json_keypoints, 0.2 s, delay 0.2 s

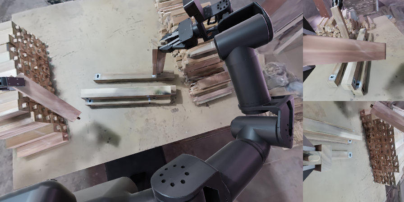R 458 -343 285, 20 78 -59, 97 -24 1, 22. L 419 163 322, 9 -79 -61, 25 61 -75, 45. Camera 149 -201 725, 24 -8 -97, -27 -96 1
{"right": {"points": [434.4, -436.4, 356.4, 437.8, -337.7, 285.3, 478.2, -347.7, 285.5]}, "left": {"points": [408.1, 257.7, 394.3, 427.4, 182.5, 297.2, 411.2, 143.2, 346.0]}}

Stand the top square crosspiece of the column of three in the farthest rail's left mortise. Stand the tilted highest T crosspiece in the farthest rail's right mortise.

{"right": {"points": [434.3, -436.4, 354.5, 447.6, -339.8, 283.8, 467.0, -344.6, 283.8]}, "left": {"points": [427.3, 236.9, 400.1, 439.1, 146.9, 321.0, 432.2, 135.3, 335.7]}}
